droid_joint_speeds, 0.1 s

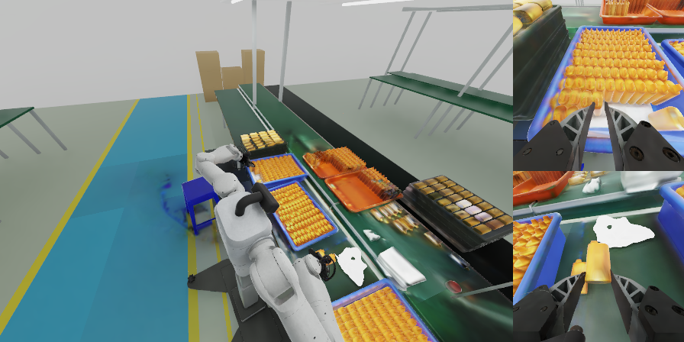R joints -68 -16 22 -138 90 -4 -60, 352 -187 64, 70 5 -71, -10 -98 -17, 40. L joints 159 -16 -139 -66 -62 12 -44, 342 651 110, 70 -10 -71, -13 -99 0, 21. Camera -131 -337 1024, 34 67 -67, 89 -45 0

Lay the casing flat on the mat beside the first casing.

[0.19, -0.10, 0.16, 0.16, 0.75, 0.42, -0.01, 1.00, -0.43, 0.04, 0.39, 0.06, 0.06, 0.04, 0.04, 0.74]
